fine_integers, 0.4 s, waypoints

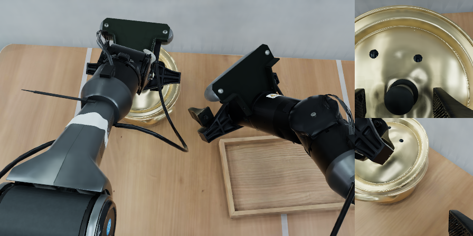R 323 10 168, 53 57 -63, 73 -68 0, 84. L 394 156 121, 53 7 -85, 1 -100 -7, 56. Camera -1 47 707, 46 4 -89, 8 -100 0
32301,972,16820,-23561,-10161,-11130,8418,39360,15625,12073,-29498,123,-8401,5559

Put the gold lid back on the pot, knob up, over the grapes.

32326,959,16809,-23561,-10173,-11132,8464,36916,15236,18655,-29498,95,-8626,5612
